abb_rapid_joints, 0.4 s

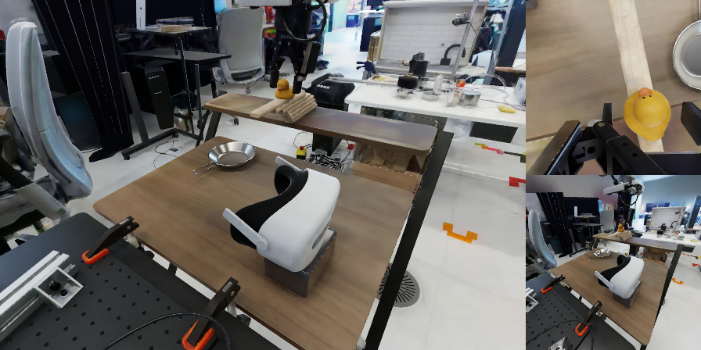R joints 2 49 0 -59 2 98 11, 721 27 225, -18 3 -98, 18 98 -1, 64. Camera 196 -318 404, 65 52 -55, 60 -80 -4
MoveAbsJ [1.5,49.1,-0.1,-59.2,1.9,97.9,11.3], vmax, fine, tool0;
g_MoveTo 64.0;

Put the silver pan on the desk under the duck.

MoveAbsJ [1.4,48.9,0.1,-59.6,2.1,99.0,11.1], vmax, fine, tool0;
